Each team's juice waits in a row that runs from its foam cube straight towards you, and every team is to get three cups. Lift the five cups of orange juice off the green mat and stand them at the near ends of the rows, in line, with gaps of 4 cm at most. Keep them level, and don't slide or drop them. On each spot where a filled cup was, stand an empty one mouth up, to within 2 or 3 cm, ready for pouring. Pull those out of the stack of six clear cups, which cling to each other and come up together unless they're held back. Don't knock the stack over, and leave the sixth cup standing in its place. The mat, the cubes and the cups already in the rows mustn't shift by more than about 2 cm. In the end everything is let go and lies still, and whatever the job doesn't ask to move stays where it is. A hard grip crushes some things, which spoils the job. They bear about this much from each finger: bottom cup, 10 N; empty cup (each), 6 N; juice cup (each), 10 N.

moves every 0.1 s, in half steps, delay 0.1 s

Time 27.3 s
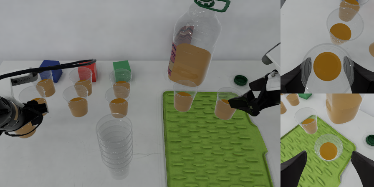C546 R561602352455570555576499565082 L427615339479582553593499537058

L501536496494502501500
L499532492493502502500
L496530489492500504500
L493530487491500505500
L491530485489498504500
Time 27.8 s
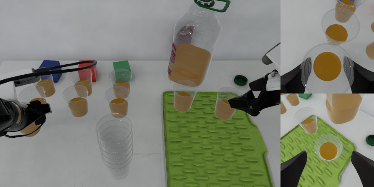C546 R561602352455570555576499565082 L428616340482581556593496536058

L491532485489498504500
L491530485489498504500
L492524488492498504500
L492514491495500503500
L492508494
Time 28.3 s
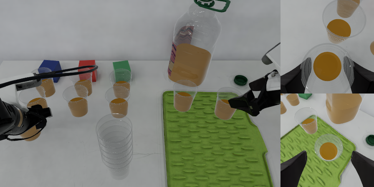C546 R561602352455570555576499565082 L428619339481582553593498536058

L495504496
L497504495
L498504496
L497504498
L497504498
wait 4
L500500497499498502525
L500500497499498502525
